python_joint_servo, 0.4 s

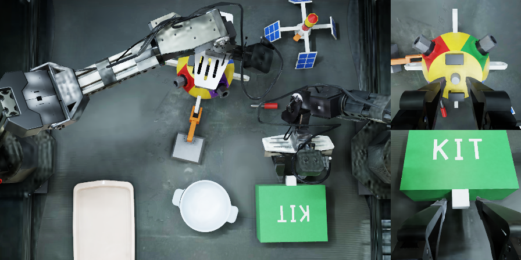R joints -26 10 44 49 72 -149, -48 -212 48, -79 0 -61, -2 100 2, 37. L joints 23 40 -42 0 93 34, 207 -13 134, 0 1 -100, 97 -22 0, 29. Camera -2 2 907, 8 1 -100, 0 -100 -1
right.servo_j([-0.462, 0.167, 0.771, 0.847, 1.264, -2.596])
right.gripper.move(0.037)
left.servo_j([0.402, 0.693, -0.740, 0.003, 1.628, 0.599])
left.gripper.move(0.029)

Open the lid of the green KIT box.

right.servo_j([-0.458, 0.166, 0.774, 0.850, 1.263, -2.595])
right.gripper.move(0.029)
left.servo_j([0.404, 0.688, -0.726, 0.003, 1.620, 0.601])
left.gripper.move(0.020)
